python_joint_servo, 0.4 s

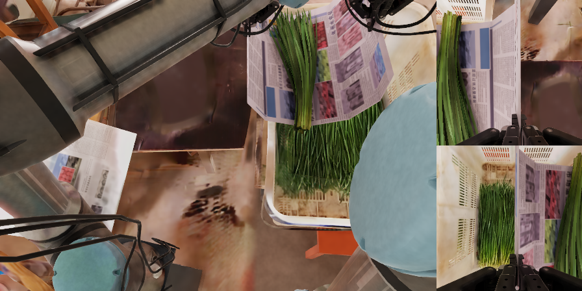R joints 90 -71 84 -103 -94 -11, 619 -161 420, 1 -6 -100, -19 98 -6, 3. L joints 59 -76 88 -100 -87 -42, 567 108 424, -1 6 -100, -19 98 7, 3. Camera 51 -7 962, 37 19 -91, 23 -97 -11
right.servo_j([1.566, -1.247, 1.462, -1.793, -1.638, -0.193])
right.gripper.move(0.003)
left.servo_j([1.030, -1.328, 1.542, -1.741, -1.521, -0.727])
left.gripper.move(0.003)

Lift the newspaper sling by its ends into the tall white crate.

right.servo_j([1.528, -1.267, 1.525, -1.851, -1.651, -0.233])
right.gripper.move(0.000)
left.servo_j([0.972, -1.291, 1.524, -1.744, -1.511, -0.785])
left.gripper.move(0.000)
